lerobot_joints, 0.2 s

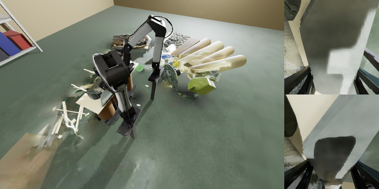R joints 22 89 46 -36 -12 113, 249 -113 440, 10 26 -96, -99 1 -10, 76. L joints -29 94 53 -45 -2 62, 250 119 441, 9 -1 -100, -100 1 -9, 76. Camera -187 459 1076, 25 -53 -81, -90 -43 0
{"right_j1.pos": 22.2, "right_j2.pos": 88.9, "right_j3.pos": 46.5, "right_j4.pos": -36.5, "right_j5.pos": -11.6, "right_j6.pos": 112.8, "right_grip.pos": 77, "left_j1.pos": -29.0, "left_j2.pos": 93.8, "left_j3.pos": 53.4, "left_j4.pos": -45.0, "left_j5.pos": -2.3, "left_j6.pos": 61.6, "left_grip.pos": 77}

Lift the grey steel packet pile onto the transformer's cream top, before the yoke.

{"right_j1.pos": 22.2, "right_j2.pos": 89.8, "right_j3.pos": 44.8, "right_j4.pos": -34.3, "right_j5.pos": -10.4, "right_j6.pos": 113.5, "right_grip.pos": 36, "left_j1.pos": -29.9, "left_j2.pos": 94.4, "left_j3.pos": 52.6, "left_j4.pos": -42.3, "left_j5.pos": 0.3, "left_j6.pos": 61.5, "left_grip.pos": 35}
